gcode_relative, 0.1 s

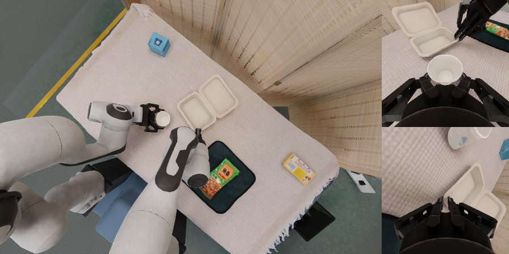R 554 -4 45, 41 30 -86, 69 52 50, 13. L 495 177 45, 43 -56 -71, -80 -61 0, 72. Camera 526 10 877, 4 4 -100, 64 -77 -1

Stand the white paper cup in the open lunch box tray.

T1 G91 G1 X0.0 Y0.0 Z0.0 A0.0 B0.0 C0.0 S0.5
T2 G91 G1 X0.0 Y0.0 Z0.0 A0.0 B0.0 C0.0 S63.6
